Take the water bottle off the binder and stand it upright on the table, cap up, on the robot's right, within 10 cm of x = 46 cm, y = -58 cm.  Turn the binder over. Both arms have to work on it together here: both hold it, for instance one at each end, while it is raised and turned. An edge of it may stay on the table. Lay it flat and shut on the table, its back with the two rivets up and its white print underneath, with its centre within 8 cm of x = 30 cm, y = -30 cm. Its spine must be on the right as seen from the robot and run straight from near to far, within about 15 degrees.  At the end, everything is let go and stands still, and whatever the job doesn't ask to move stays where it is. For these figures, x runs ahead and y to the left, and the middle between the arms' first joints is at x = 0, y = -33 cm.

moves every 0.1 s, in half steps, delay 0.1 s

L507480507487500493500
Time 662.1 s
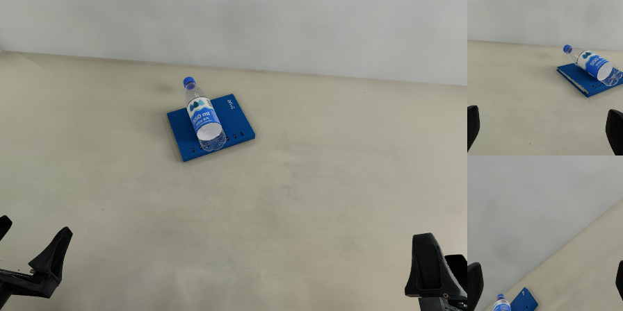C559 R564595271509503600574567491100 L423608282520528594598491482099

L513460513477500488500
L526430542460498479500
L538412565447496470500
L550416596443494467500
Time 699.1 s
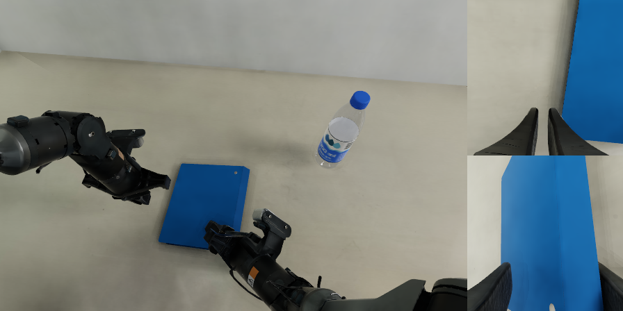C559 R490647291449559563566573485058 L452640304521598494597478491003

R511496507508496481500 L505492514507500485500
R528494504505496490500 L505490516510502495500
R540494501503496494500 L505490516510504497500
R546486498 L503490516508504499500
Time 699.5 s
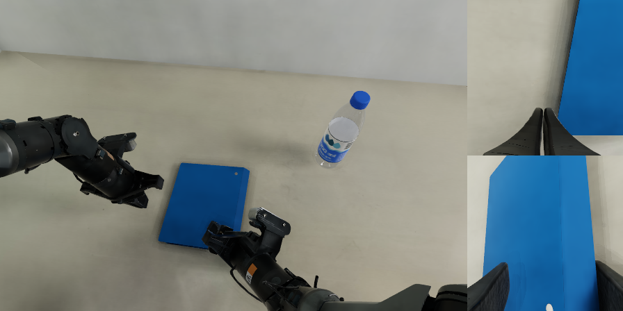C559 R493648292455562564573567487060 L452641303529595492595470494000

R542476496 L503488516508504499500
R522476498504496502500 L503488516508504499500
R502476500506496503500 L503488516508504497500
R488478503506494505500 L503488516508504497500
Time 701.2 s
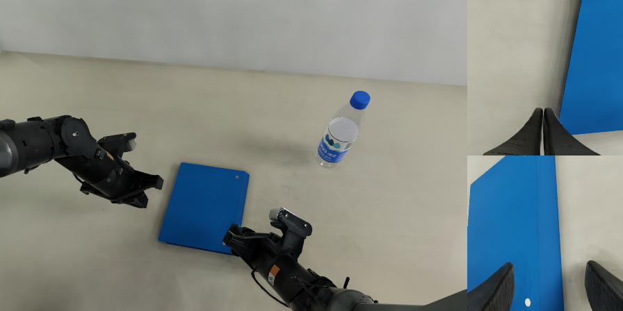C559 R503648290458568561576563483048 L452641303529595493595470494000

R515498531469484463479 L505488514508502499500
R513502531464476457474 L508498519508506497500
R511502529460472455484 L510506525508512497500
R508504525460470457487 L515524529508516495500
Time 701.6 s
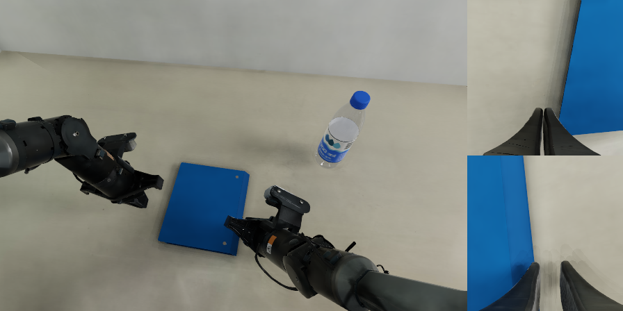C559 R506651294471586542587542475009 L452641303529595492595470493000

R510508523460470455495 L517534533508518495500
R503510516469472463500 L518540527508514495500
R495510514476474472500 L520540522508510497500
R491508513489482485500 L523526516508506497500
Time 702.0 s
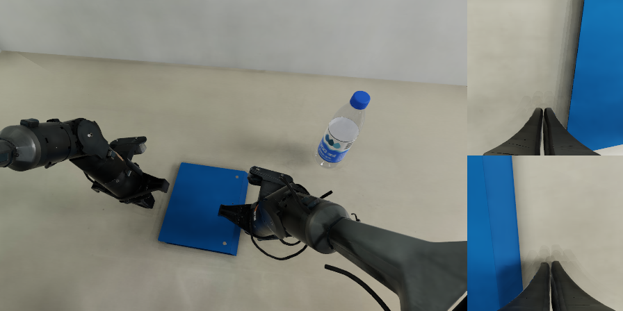C559 R508653296486597519596518479000 L453647305530595490594469486000

R487506513497488492500 L527514514508504497500
R485502513504492498500 L533502509508502497500
R483502513506492499500 L537496507506502497500
R483502513506494499500 L539494507506502497500
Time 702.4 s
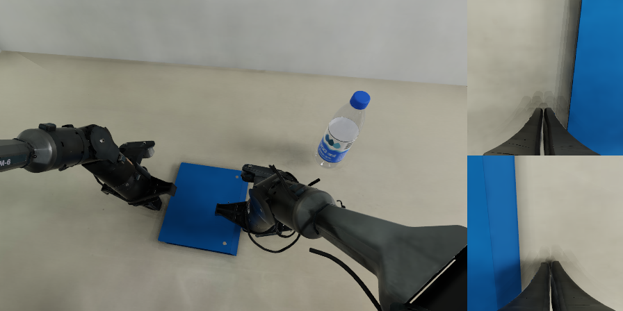C559 R507654296491599511598511483000 L457652306530595490594468484000

R481500514506494499500 L541492507
R479500514506494499500 L541492509506500499500
R481502512504494500500 L541490509506500499500
R483502510504494500500 L541490509506500497500
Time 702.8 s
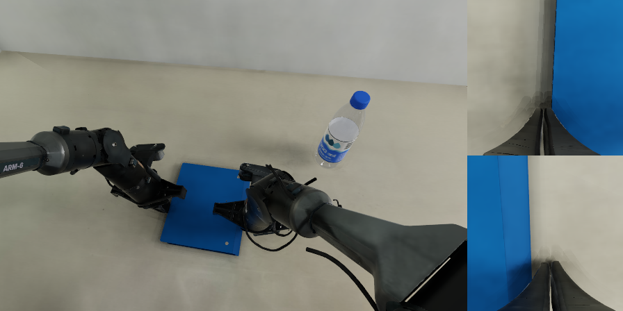C559 R506654297491599512598511484000 L462652304530595490594468484000

R485502509504494500500 L541490509508502497500
R485502509504496500500 L535490509508502497500
R485502509504496500500 L533488509508502497500
R483502510506496501500 L531486509508504495500
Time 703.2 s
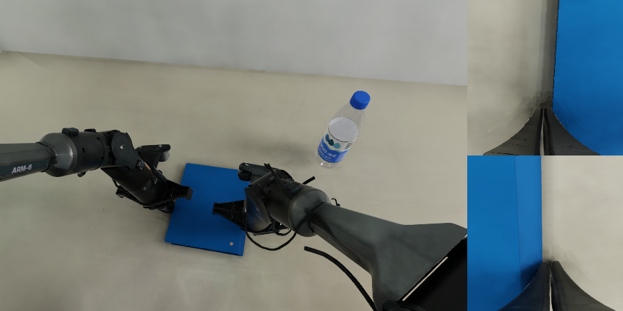C559 R506654297492599511598510484000 L464653304529595490594470485000

R483502510506494501500 L527486510506504496500
R481502510506494501500 L527486510506504496500
R481502510506494501500 L525486510506504496500
R499484508506494501500 L503482514508504495500
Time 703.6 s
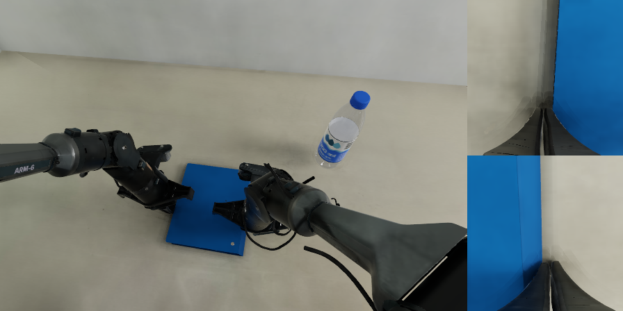C559 R506654297492599511598510483000 L464653304529595490594470485000

R516464505506494501500 L481478518508504495500
R532426501506494503500 L454458522508502495500
R540390501506494505500 L430440524506502496500
R548372496507496513500 L431410518
